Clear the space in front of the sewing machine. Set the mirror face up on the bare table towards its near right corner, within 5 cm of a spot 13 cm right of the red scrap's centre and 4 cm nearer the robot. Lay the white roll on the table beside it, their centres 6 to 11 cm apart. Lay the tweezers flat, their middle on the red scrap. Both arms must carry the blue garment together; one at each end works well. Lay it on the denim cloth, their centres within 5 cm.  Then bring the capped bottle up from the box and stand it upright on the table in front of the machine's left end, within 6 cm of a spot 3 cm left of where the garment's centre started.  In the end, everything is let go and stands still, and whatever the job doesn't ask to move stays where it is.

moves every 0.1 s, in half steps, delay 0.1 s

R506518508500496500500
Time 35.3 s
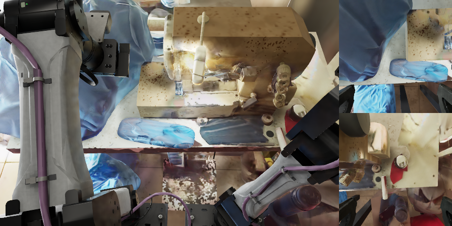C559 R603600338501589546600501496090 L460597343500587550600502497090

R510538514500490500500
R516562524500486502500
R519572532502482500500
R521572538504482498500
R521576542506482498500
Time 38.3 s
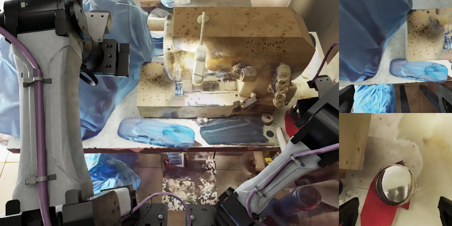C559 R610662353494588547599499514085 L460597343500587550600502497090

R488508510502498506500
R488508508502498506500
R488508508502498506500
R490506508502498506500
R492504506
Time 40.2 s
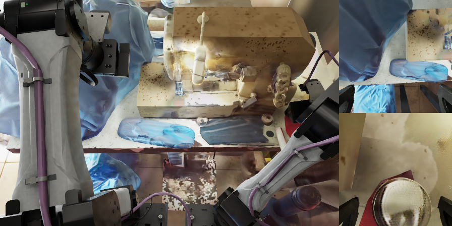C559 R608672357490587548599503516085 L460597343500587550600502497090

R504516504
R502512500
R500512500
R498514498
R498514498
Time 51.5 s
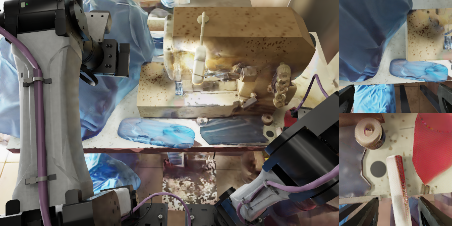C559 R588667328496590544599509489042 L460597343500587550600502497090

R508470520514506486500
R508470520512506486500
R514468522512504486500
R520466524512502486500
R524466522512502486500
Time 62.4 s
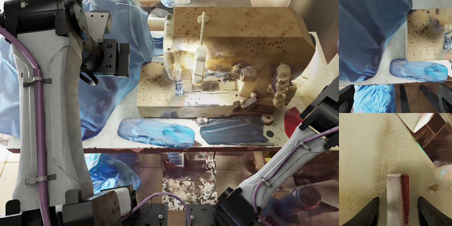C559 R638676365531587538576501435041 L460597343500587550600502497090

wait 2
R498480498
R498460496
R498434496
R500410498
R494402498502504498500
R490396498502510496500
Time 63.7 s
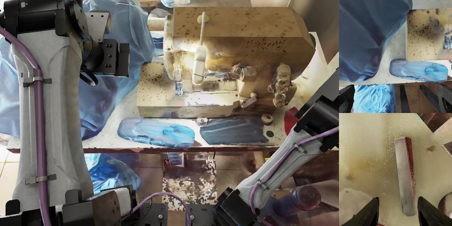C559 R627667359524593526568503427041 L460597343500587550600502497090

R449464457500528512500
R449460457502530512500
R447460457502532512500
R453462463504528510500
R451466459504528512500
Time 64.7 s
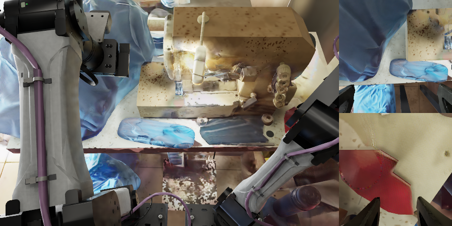C559 R604668338507599512537508408035 L460597343500587550600502497090

R451476461510530518493
R447480461512532518493
R447480465510528516500
R450478473512528514495
R460476485512524510495
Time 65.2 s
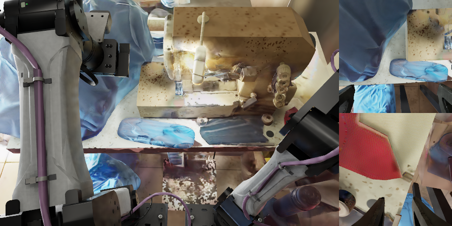C559 R592669329496599511519512403027 L460597343500587550600502497090

R460478487512522508500
R468478493512520506500
R478478498512516504500
R484476504512512502500
R486476506510510500500
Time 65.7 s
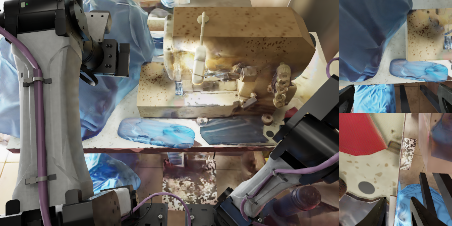C559 R585670326491599512508513401025 L460597343500587550600502497090

R486476508510510500500
R486476508510510500500
R486476508510508500500
R484478508510506500500
R490478510510504498500
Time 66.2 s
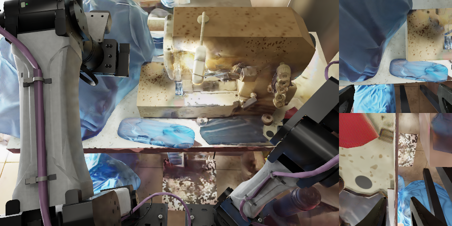C559 R582669325488598514501514401025 L460597343500587550600502497090

R494478512510502496500
R498478512510502496500
R500478512510500494500
R500478512510500494500
R502478512508498494500
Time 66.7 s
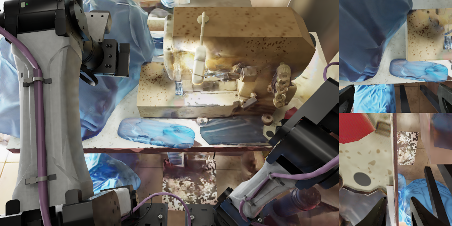C559 R581669325488598514500514401024 L460597343500587550600502497090

R502480512508500496500
R502488508
R502494504
R502498502
hold
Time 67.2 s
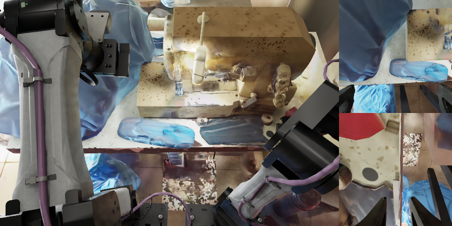C559 R581667326489598518500518402024 L460597343500587550600502497090

hold
R502514506
R502530510
R500542512
R496554510
R492554504
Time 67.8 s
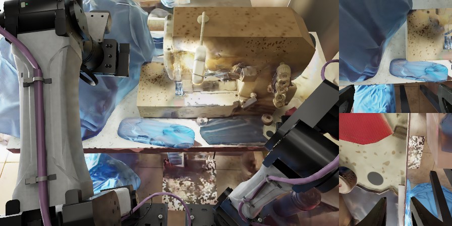C559 R582670328491598519500520402024 L460597343500587550600502497090

R494546502
R496532500
R496524498
R494520496
R492520494494498504500
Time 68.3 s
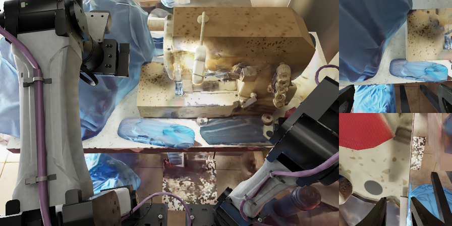C559 R582673329492598520500520402024 L460597343500587550600502497090

R492522492494498504500
R492520492494498504500
R492518492494500504475
R496510494496500502475
R498504496498500500491
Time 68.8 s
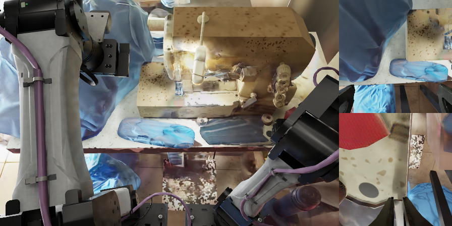C559 R581675329490598519500519402009 L460597343500587550600502497090

R498504498498500500491
R498504498498500500491
R500492498
R500480500
R502470502
R506460506
R508460506
R510466506
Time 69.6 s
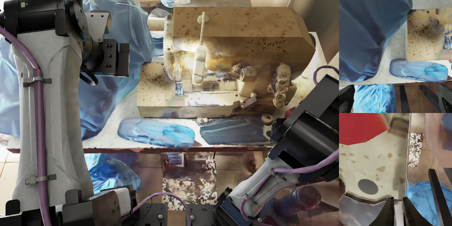C559 R581673329489598517501517402009 L460597343500587550600502497090

R508470506
R510472506
R512472508504500496491
R512472508504500494491
R512474508504500494491
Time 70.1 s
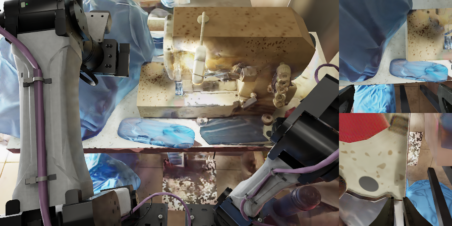C559 R580673329488598516500517401009 L460597343500587550600502497090

R508482504
R504492502
hold
hold
hold
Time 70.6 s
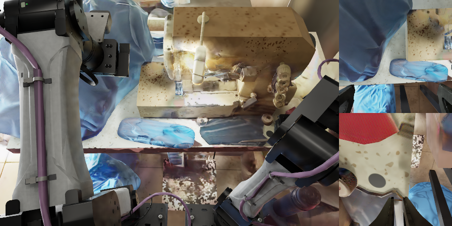C559 R581670329490598518501518402009 L460597343500587550600502497090

hold
R518498498
R536496497498500502491
R560494505496498502491
R574500509492498504491
R576510515490494504491
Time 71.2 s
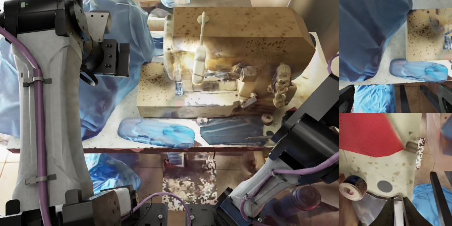C559 R590666332492598519500519402009 L460597343500587550600502497090

R572512517490494504491
R542516505490494506491
R542518505490494506491
R546522509490496506491
R560524521490496504491
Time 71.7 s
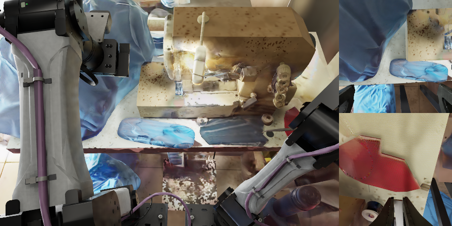C559 R603666338492598516502516401009 L460597343500587550600502497090

R564526523492496504491
R552526523490496506491
R538526519490498508491
R522528508488498508491
R510532504488498508491
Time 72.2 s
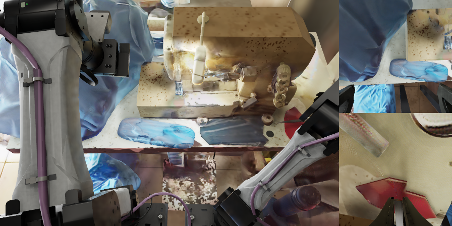C559 R616667347495599515503515401009 L460597343500587550600502497090

R504534504488500508491
R504536504490500508491
R500534504490500508491
R494536500492500508491
R490538500492500508492
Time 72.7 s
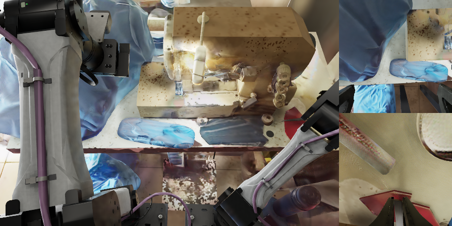C559 R619669349494599512503512401009 L460597343500587550600502497090

R490540498492502508492
R490544498492502508491
R492544498494502506492
R492536498494500506492
R494532498496500504491
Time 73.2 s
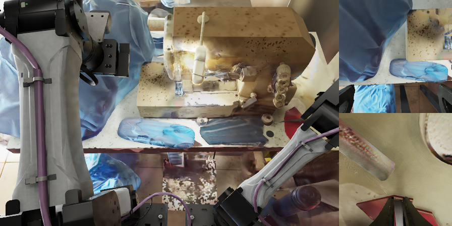C559 R619671349492599510503510401009 L460597343500587550600502497090

R494530498
R494528500
R492528498
R492528498496500504492
R494526498
R494520496
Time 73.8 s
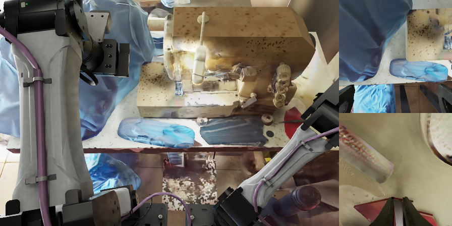C559 R618674349491599508503509400009 L460597343500587550600502497090

R496512498
R498504498
hold
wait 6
R498500498500500502514
R498500498500500502512
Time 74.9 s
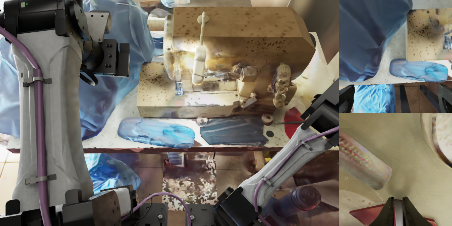C559 R618675349491599508502508400010 L460597343500587550600502497090

R498500500500500500510
R502498502
R504496502
R504494504
R504474504 L500504500
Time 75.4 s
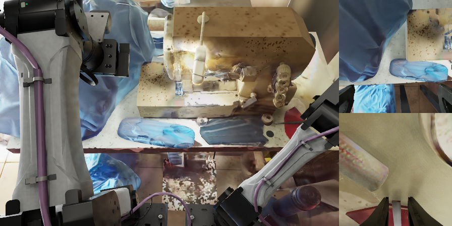C559 R617676348490599507502508400020 L460597343500587550600502497090

R504456504 L500510502
R504446504502498496500 L498518502
R504440504502496494500 L498524504
R498446496502490488500 L498526504
R496446494504486480500 L498524506
R490446486506482474500 L498528506506502500500
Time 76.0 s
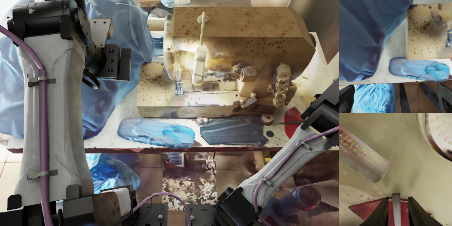C559 R616673347490599506504506400020 L460603344501588548600501496090

R492450486508478470500 L498530508506502500500
R492456484508476470500 L498534510506502500500
R492462484509476468500 L496536512508502500500
R490464482511476468500 L496536512508502500490
R486464482510474470500 L494536512510502500490
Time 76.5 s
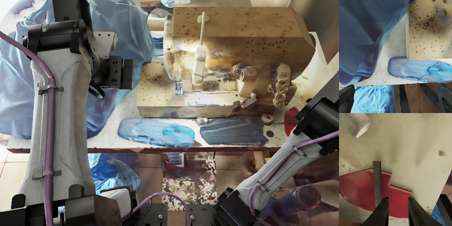C559 R609670341499600505515505401020 L460611344501588547600501496088

R484464482512474470500 L494534514510504500487
R482466482513474468500 L494536514510504500492
R474470478512474470500 L496536514510504500488
R472470480512474470500 L496538514510504500492
R470470480515472468500 L496538514512504500489
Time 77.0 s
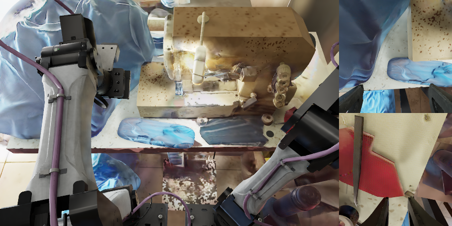C559 R600668332508599509528506404020 L459620345502588548600501495068

R466472481515472468500 L494538516512504500492
R458472481515470468500 L494538516512506500488
R454474485515470468500 L494536516512506500492
R450474489517468468500 L496536516514506500488
R446476491516468470500 L496536516514506500492
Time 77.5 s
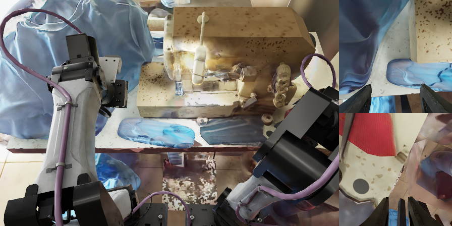C559 R585667324519597516546506411020 L458632346503587550600500493048

R468478499514476474500 L498520514514506500500
R464478505514476476500 L496518514514506500492
R456480507516474474500 L496522514514506500492
R460482505514478478500 L498522510512506500495
R454482509514476478500 L498524510512506500492
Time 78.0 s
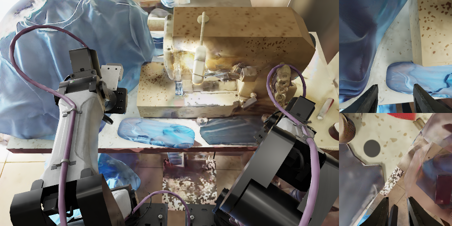C559 R571667320525593526561506421020 L458639346505585552600500491037

R450482515516476476500 L498524514514506500492
R454486513514480478500 L496522512512504498495
R454484515516482480500 L496526510512506498492
R456482519518486480500 L496530512514506498492
R444484525520482480500 L498542510514508498500
